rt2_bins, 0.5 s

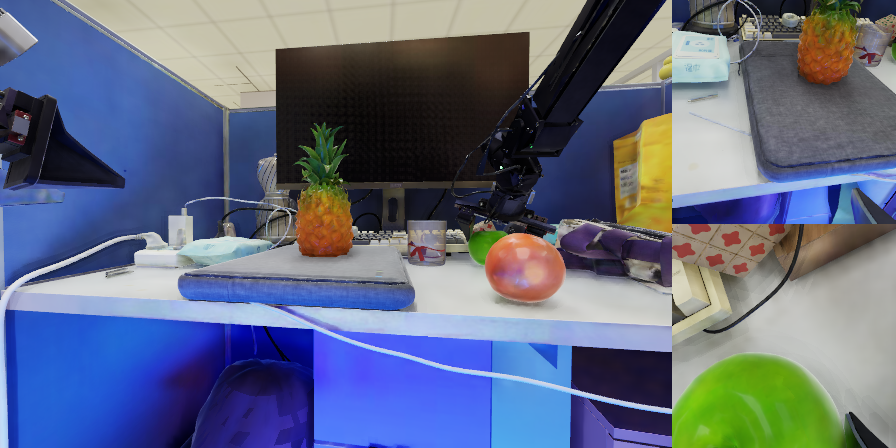R 592 -327 46, 68 -9 -73, -45 -83 -32, 77. L 240 213 125, 89 -40 -22, -38 -92 12, 88. Camera -30 -18 99, 100 1 -2, 1 -100 0

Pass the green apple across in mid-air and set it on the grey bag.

0 107 147 162 128 128 128 74 147 98 135 170 134 82 0
